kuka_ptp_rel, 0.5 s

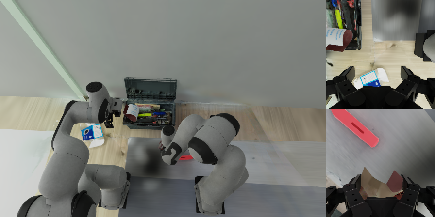R joints 37 16 9 -158 -6 170 141, 241 -34 88, -6 -3 -100, -70 71 3, 69. L joints 0 -41 1 -155 0 112 45, 320 303 396, -3 0 -100, -100 0 3, 85. Camera -99 -18 1357, 47 3 -88, 5 -100 -1

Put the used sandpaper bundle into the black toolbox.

R: PTP_REL {A1 -4.71, A2 -6.52, A3 5.10, A4 4.82, A5 -0.12, A6 -8.29, A7 -18.88}
R: GRIP(28.5)
